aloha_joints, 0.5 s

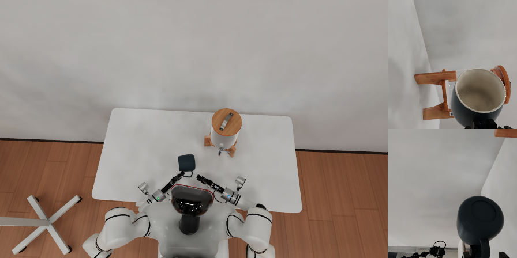R joints -28 122 -98 -74 113 79 -40, 225 -44 182, 50 86 -2, 2 -3 -100, 45. L joints 23 -102 143 79 2 47 -95, 251 49 173, 71 -71 -3, -3 -7 100, 15. Camera -20 -36 1354, 41 2 -91, 0 -100 -2
[0.393, -1.773, 2.489, 1.377, 0.036, 0.823, -1.653, 0.25, -0.496, 2.129, -1.708, -1.296, 1.975, 1.375, -0.704, 0.75]

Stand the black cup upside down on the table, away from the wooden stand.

[0.446, -1.794, 2.512, 1.380, 0.000, 0.863, -1.643, 0.00, -0.456, 2.124, -1.854, -1.300, 2.047, 1.222, -0.706, 0.75]
